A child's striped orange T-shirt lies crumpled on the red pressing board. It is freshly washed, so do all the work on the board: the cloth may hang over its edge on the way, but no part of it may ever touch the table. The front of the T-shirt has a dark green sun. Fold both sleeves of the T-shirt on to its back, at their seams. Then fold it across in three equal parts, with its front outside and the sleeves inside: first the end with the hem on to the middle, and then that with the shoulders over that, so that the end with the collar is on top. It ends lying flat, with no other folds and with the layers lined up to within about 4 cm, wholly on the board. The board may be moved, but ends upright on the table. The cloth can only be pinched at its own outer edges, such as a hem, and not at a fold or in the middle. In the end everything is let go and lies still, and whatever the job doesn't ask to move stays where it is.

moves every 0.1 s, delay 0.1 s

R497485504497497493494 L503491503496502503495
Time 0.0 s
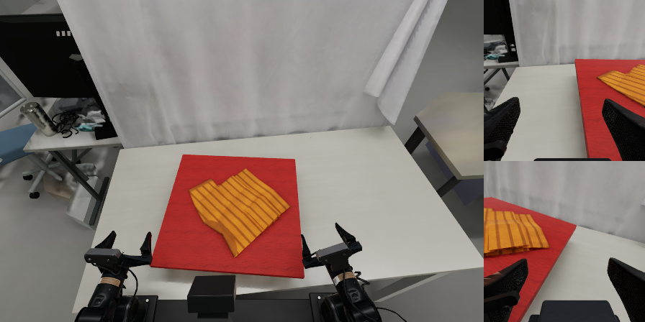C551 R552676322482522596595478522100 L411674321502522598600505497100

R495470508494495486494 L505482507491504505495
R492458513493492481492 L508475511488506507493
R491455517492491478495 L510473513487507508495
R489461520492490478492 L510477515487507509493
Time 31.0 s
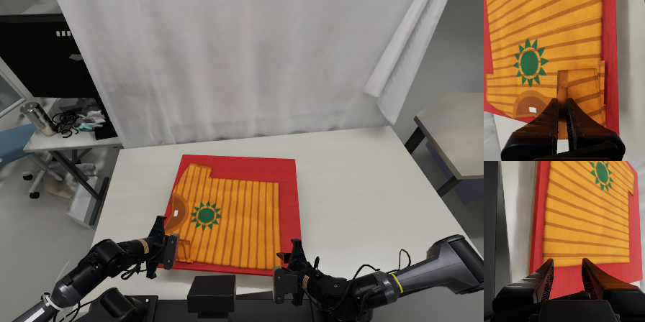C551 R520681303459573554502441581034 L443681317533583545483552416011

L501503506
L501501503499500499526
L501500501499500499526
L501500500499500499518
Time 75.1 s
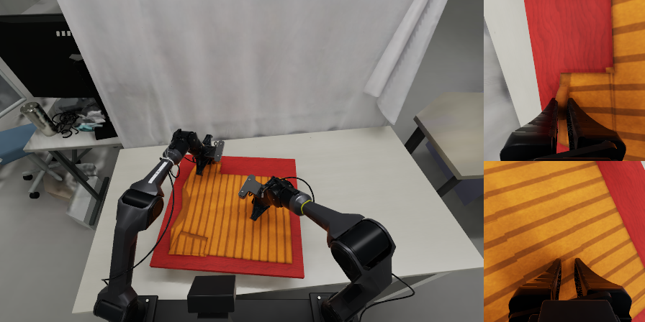C551 R506695361474587542550475583016 L463695407525591533477538410012

R501502498
R501502498
R501502498
R501502498
R501502498
R501502498
R500501499
R500501499
R501501499
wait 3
L499484496506500503490
L499468492511500507490
L498452481517497509490
L497443472520493509490
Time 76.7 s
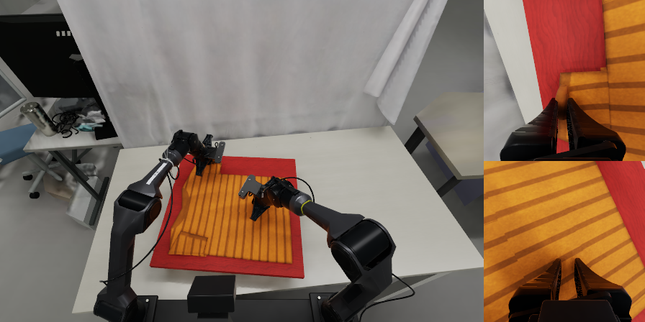C551 R506695361474587542550475583016 L463691404521590538475542413012

L496458466517489506490
L496475464513488503490
L494489466510488501490
L495494478507491500490
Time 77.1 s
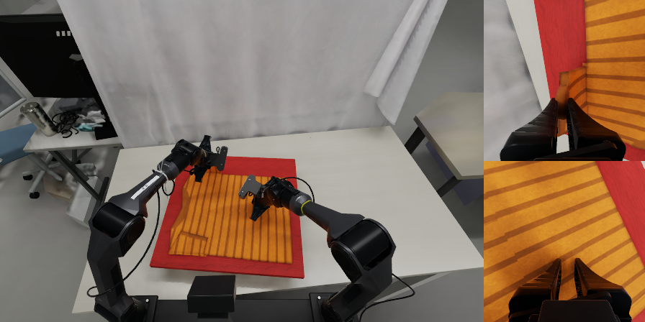C551 R506695361474587542550475583016 L463678390509583555481555419012

L496501485506493498490
L497505488505494496490
L497508489504495496490
L498507491504496496490
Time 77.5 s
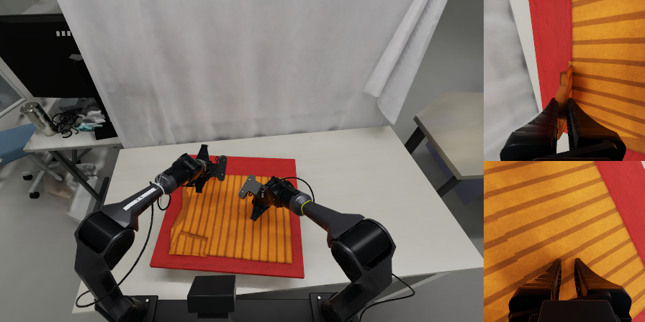C551 R506695361474587542550475583016 L462680384507581558487559420012

L499504493503497497490
L499502495503497497490
L499501496503498498490
L499501496503498498490
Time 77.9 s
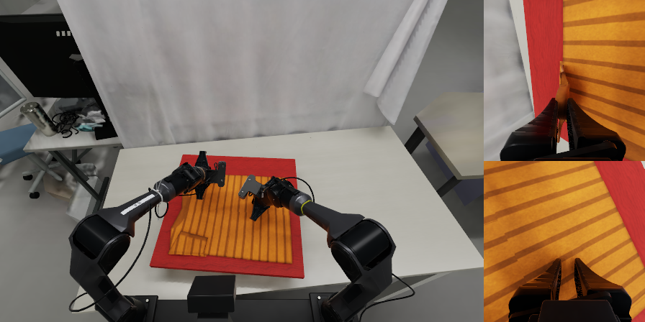C551 R506695361474587542550475583016 L461683381507580560491560421012

L500502496503498498490
L500502496503498498490
L500500498502498498490
L500497501502499499525
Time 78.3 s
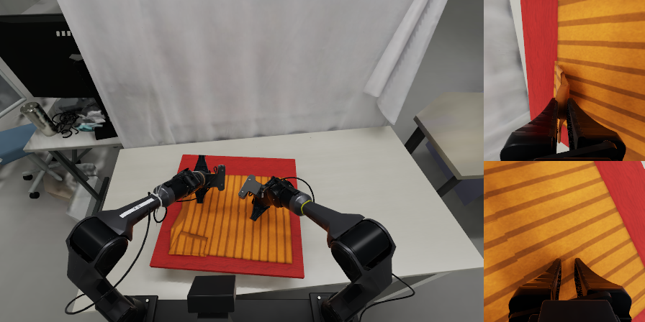C551 R506695361474587542550475583016 L461685379507579561494562422012

L500496502502500499525
L500496502502500500517
L499496502
L499496502
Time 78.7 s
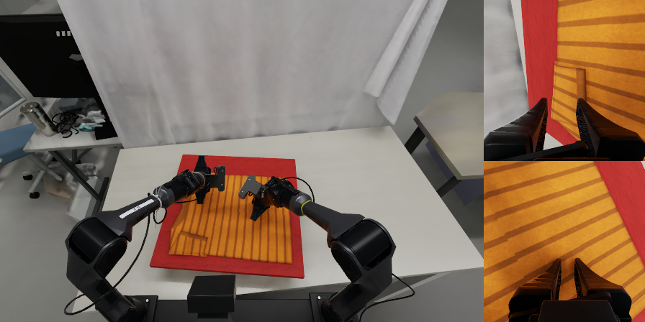C551 R506695361474587542550475583016 L461685379508578562495562422035

L499497502
L499498501
hold
hold
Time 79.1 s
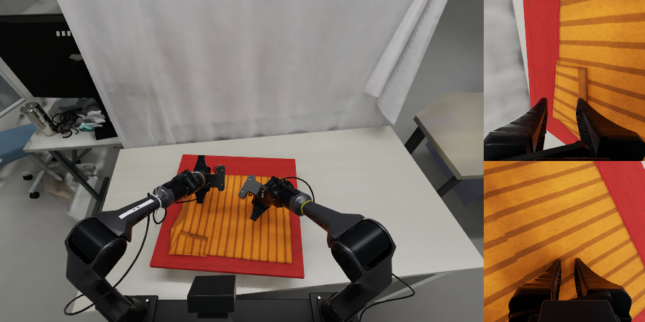C551 R506695361474587542550475583016 L461684379507578563495563423035

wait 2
R502485496 L500485495
R505470493 L500470489
R508469496500506503500 L510472479500506504500
R508468506503511507500 L521481473499512507500
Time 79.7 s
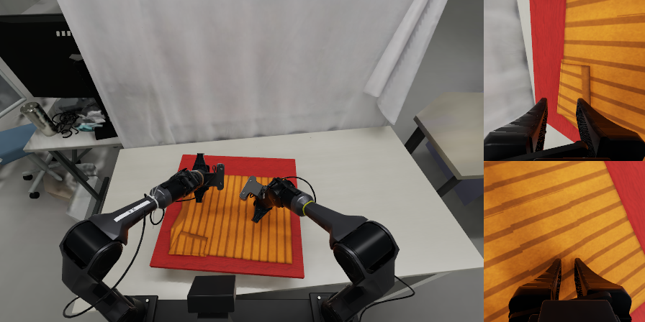C551 R510694355478591535549479584016 L462677376508577564493564424035

R502470515507510508500 L518493479499510507500
R503473517508511509500 L521499479499511508500
R505474517508512509500 L524500476499513509500
R504476517508511508500 L521500479500512508500
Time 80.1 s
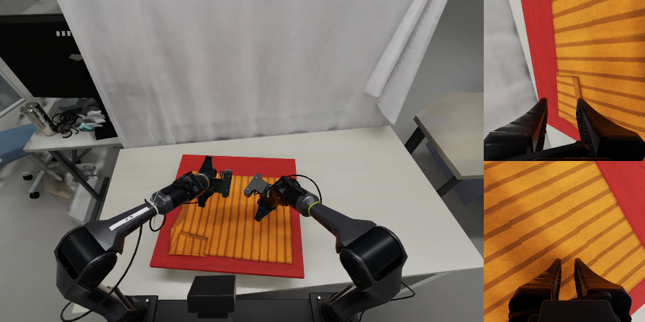C551 R513691357478590538561483577016 L470676368511578562477563425035

R505477517508512509506 L522499478500513509500
R506477518509513509506 L525499476501515511500
R505478518509511508500 L520500480500512509500
R505478518509512509500 L522500479501513510500
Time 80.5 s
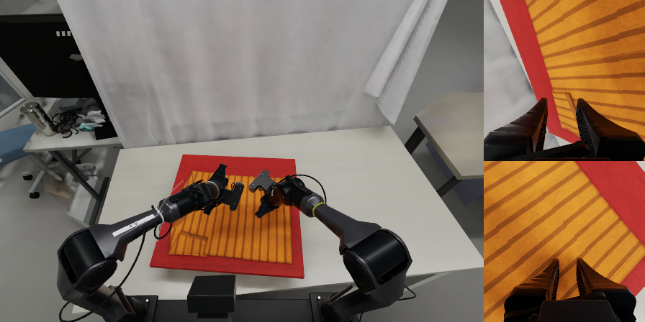C551 R516690358479589540570485569021 L478676362514578560462561430035

R507477519509513509500 L525502477501515511500
R505478518509511508500 L520503481500513510500
R505478518510512508506 L522505479500513511500
R507478519510513509506 L525507477500514512500
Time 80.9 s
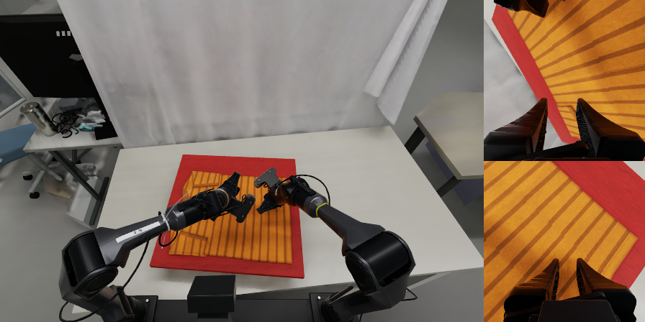C551 R519690359481588543580488559023 L486675355517579559447558438035

R505478518509511508500 L521507480500512510500
R506479518509511509500 L523508479500513511500
R507479518509512509500 L525508477500515512500
R505479518510510508500 L520508480500513510500
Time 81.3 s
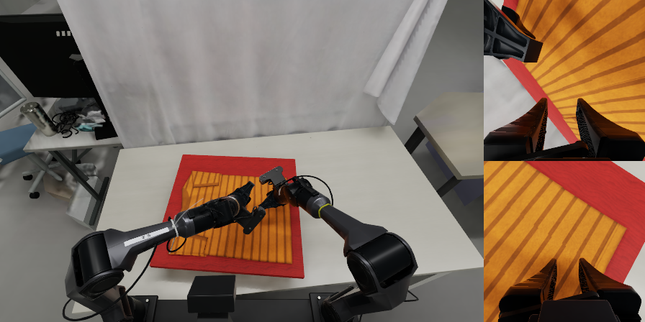C551 R523690361483587546588492548027 L494676348519580557433553448035

R505480518510511508505 L522509479500513511500
R507480519510513508505 L524510476500514512500
R505480518509511508500 L521509479499512510500
R506481518509511508500 L522511477499513511500
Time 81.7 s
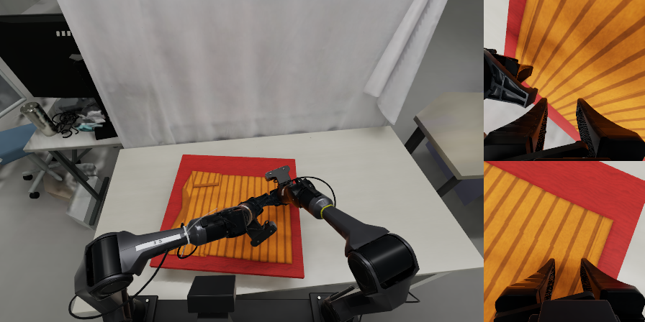C551 R527690363486586549594497533031 L504678339521581555420546462035

R507482518510512508500 L524512475499514512500
R505482517510510508500 L520511479500512510500
R506482518509511508505 L522512477500513511500
R506483519509512508505 L524513475500514512500
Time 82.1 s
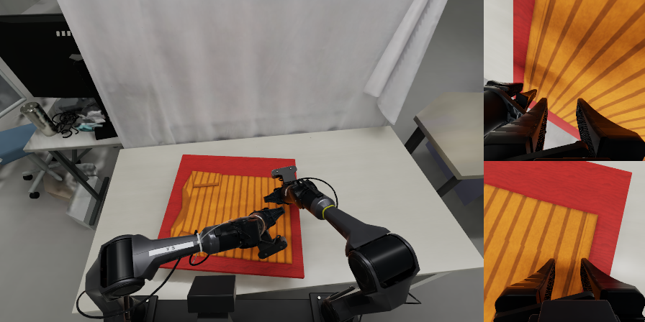C551 R530691364488585551598500522032 L511680333521582552412540474035

R505483518509510508500 L520512478499512510500
R505485518509510508500 L520513477499513511500
R505486517509510507500 L519513478499512511500
R504486517509510507500 L519512478500512511500
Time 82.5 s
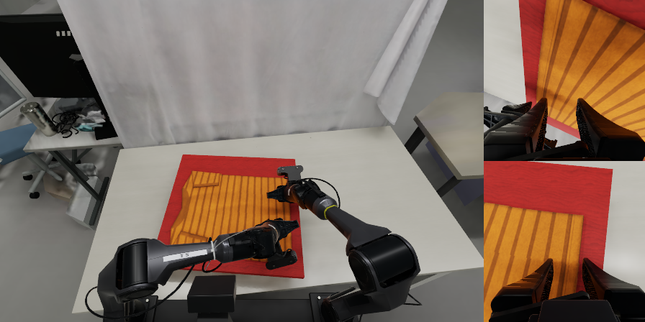C551 R533691365491584554599505509036 L520682326522584550406532488035

R501486516508506506500 L511510484499508508500
R500487515507505505505 L509510487499507507505
R500487515507504504505 L508509489499506507505
R499487514507504505500 L508509489499506507500
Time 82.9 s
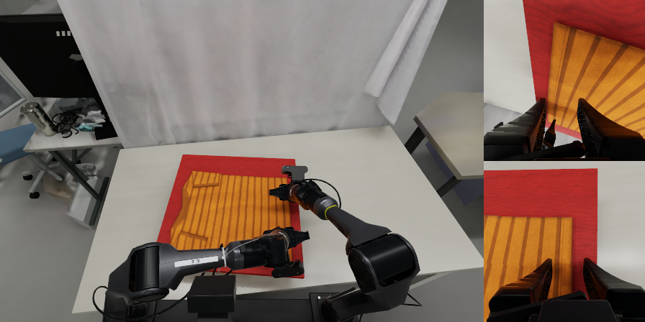C551 R536692366494583556600508500039 L525684322522585548404526498039

R499487514508503505500 L506509489499506507500
R498486514508503504500 L505508490499505506500
R498486514508502504500 L504508491499504506500
R498486514507502504500 L504508492499504506500
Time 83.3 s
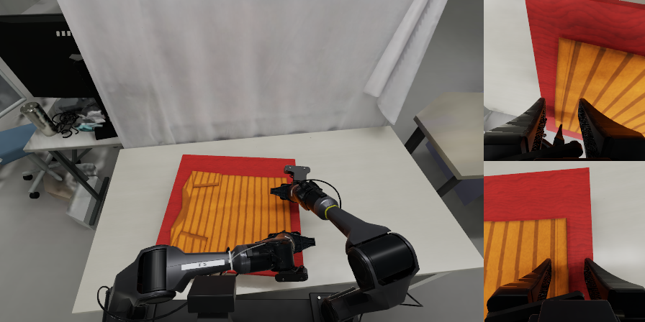C551 R537692367495582556599510494040 L528685319522586547403523504040

R497487514507501504500 L503508492499504506500
R496486513507501504500 L502507492499503505500
R495486513507501503500 L500507494499502504500
R495485513507500503500 L499506496499501504500
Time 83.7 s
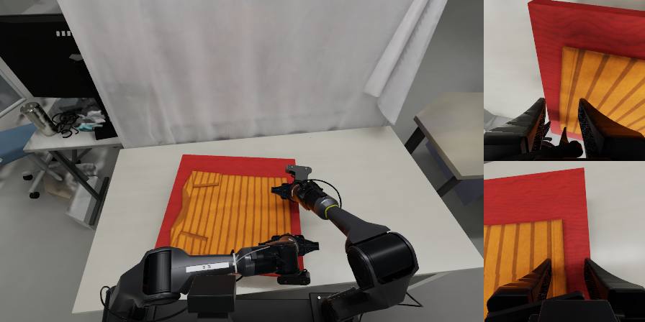C551 R538693367496582557599511491040 L530686317521586546402520508040

R495485512507499503500 L498506497499501504500
R494485512507498502500 L498505497499500503500
R495486511506498502500 L497505497499500503500
R496488509505499502500 L497505497499500503500
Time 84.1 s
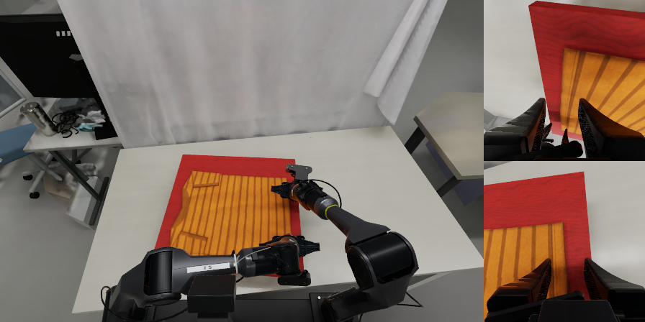C551 R537692369495581558599513491040 L531686317521586546402520508040

R498491506504500501500 L498505498
R499494503 L499503499
R500496501
R499497500
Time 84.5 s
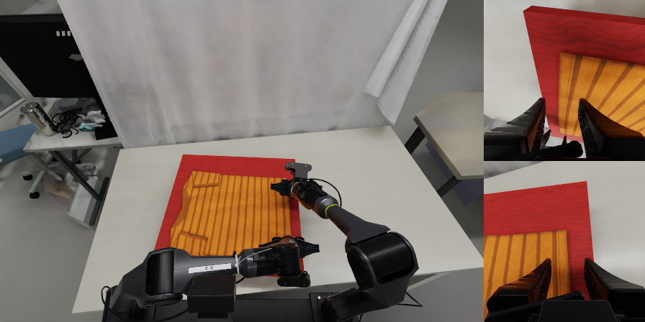C551 R537690370494579561599514492040 L530688316519587545402517508040

R499498500
hold
hold
hold
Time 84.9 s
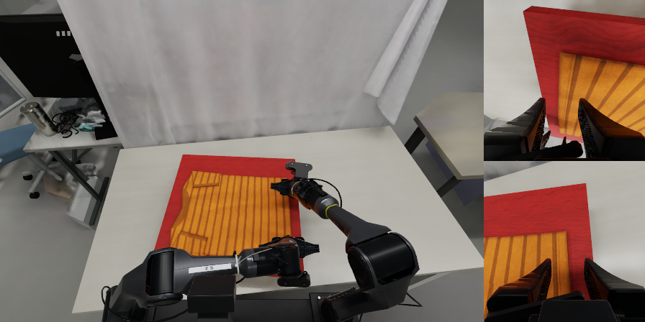C551 R537689371494579561599514492040 L530687316519587545402517508040

R497504503 L504505502
R496508506 L507509504
R495511508 L508511505
R496512506 L506509505
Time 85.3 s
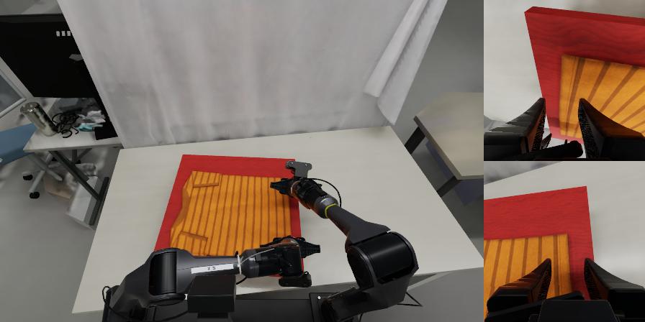C551 R536689372494578563599514491040 L531689316518587545402517508040

R498513503 L504508504
R499513501 L503507503
R499514500 L503508502
R500514499498499499487 L502507502500501499488
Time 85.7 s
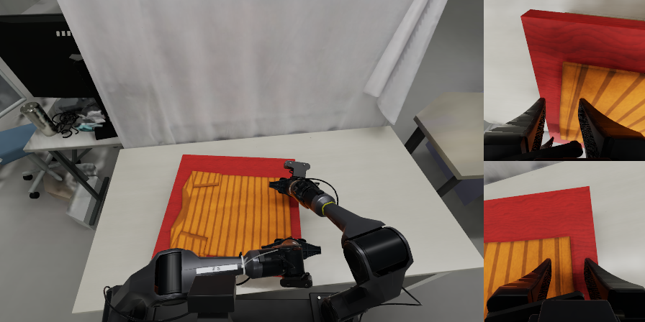C551 R536691374494577563599515492040 L532692317517588545402516508040

R501515497497499499487 L500507503500500499488
R502514496497500499483 L499507503500500499484
R502513495497500499489 L498506503500500499490
R502513495497500499490 L498504504500499499491
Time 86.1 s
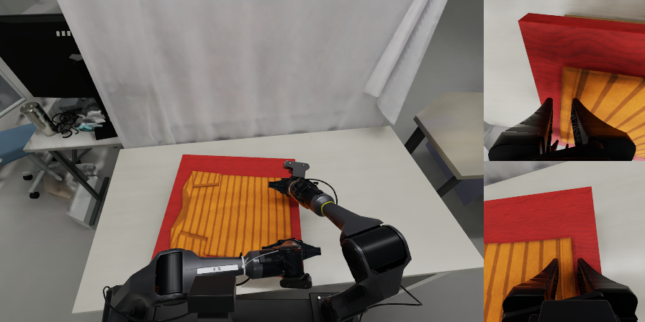C551 R535692374493577564599515492018 L532694316518588544402515509019

R501513495496500499494 L498502504501499499494
R501512495496500499484 L499501504501499498484
R502512495497500499486 L500500504501499498486
R502510496 L500499504501500498489
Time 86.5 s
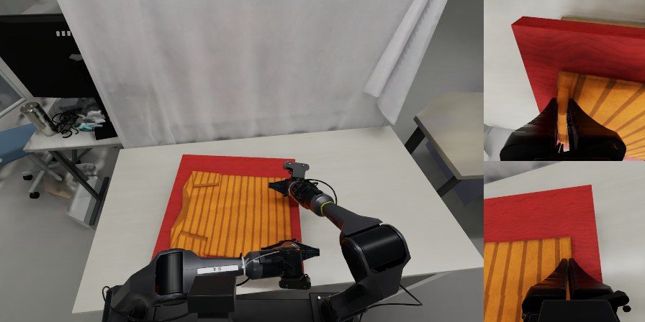C551 R535693374494577563599515492000 L532695316517588544402515508012

R501507497 L500498504501500498489
R500503499 L500499504501500499489
L500499504
L500499503
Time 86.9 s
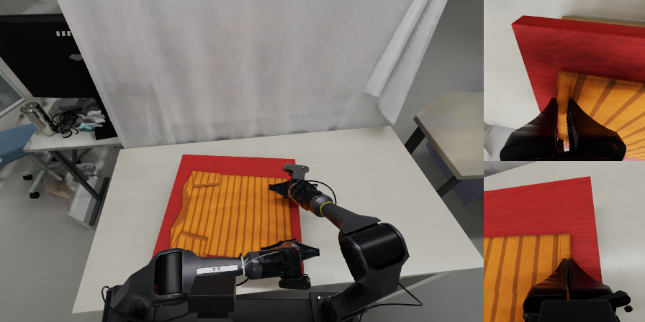C551 R536695373494578562599514492000 L532695316518588545402516509012

L500499502
hold
hold
hold
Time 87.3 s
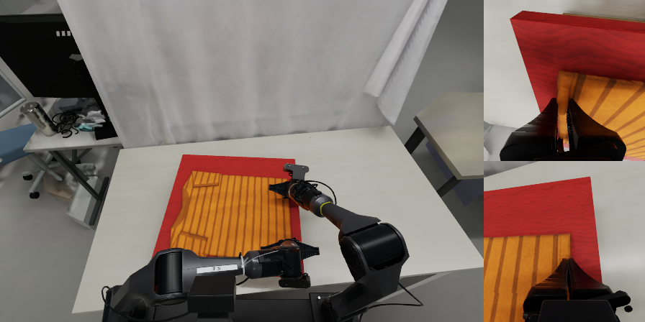C551 R536695373494578562599514492000 L532695317518587545402516508012

R500499500500500500519
R500498500500500500519
R500497500500500500530
R500496500500500500520
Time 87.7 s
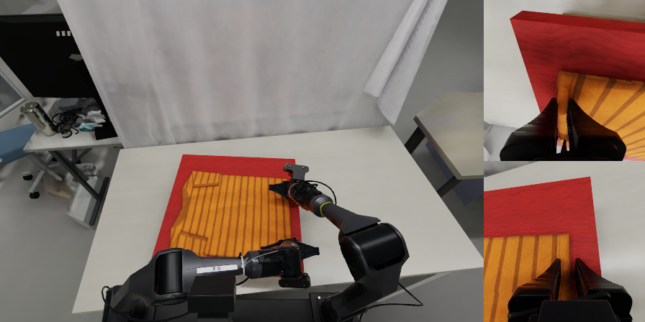C551 R536695373494578562599514492022 L532695317518587545402516508012

R499499500500500500514
R499501500500500500506
R499502501
R500503501500500500487
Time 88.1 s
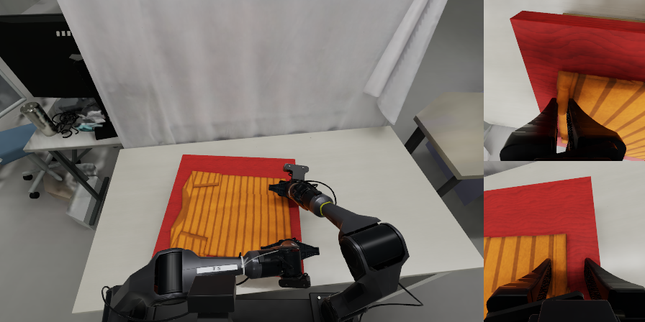C551 R536695373494578562599514492041 L532695317518587545402516508012

R500503500500500500487
R500501500500500500483
R501501500500500500489
R501502500500500500489
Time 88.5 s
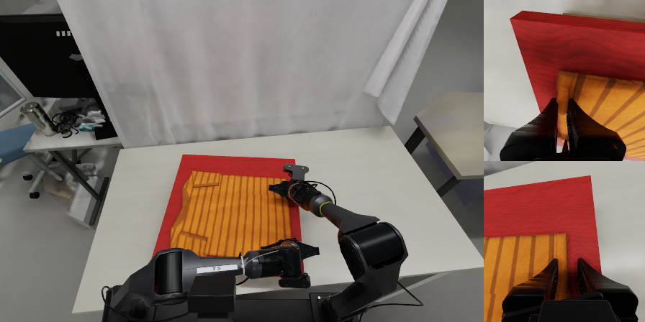C551 R536696373494578562599514492021 L532695317518587545402516508012

R501502499499500500494
R501502499499500500484
R501503499499500500486
R500503499499500500495
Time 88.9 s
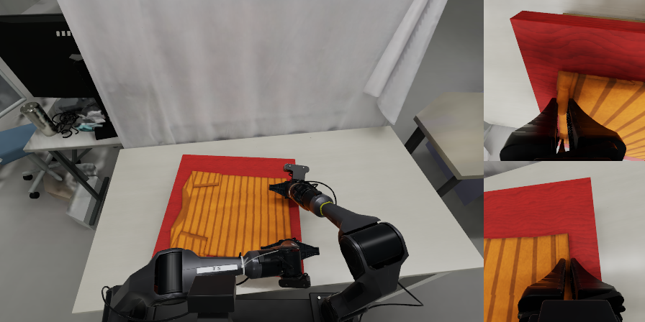C551 R536695374494578562599514492003 L532695317518587545402516508012

R500503498
R500503498
R500503498
R501503499
